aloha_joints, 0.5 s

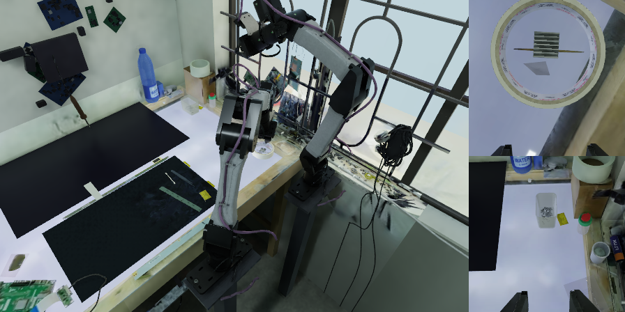R joints 0 77 96 -55 0 -1, 368 -220 406, 81 0 -58, 1 -100 1, 20. L joints -62 120 97 -48 0 0, 229 -200 107, 15 -28 -95, -88 -48 0, 34. Camera -330 493 856, 52 -51 -69, -70 -72 0
[-1.078, 2.101, 1.695, -0.844, 0.001, -0.004, 0.38, -0.002, 1.341, 1.676, -0.956, 0.001, -0.011, 0.22]

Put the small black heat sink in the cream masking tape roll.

[-1.080, 2.091, 1.690, -0.846, 0.000, -0.005, 0.37, -0.002, 1.341, 1.676, -0.956, 0.001, -0.011, 0.22]
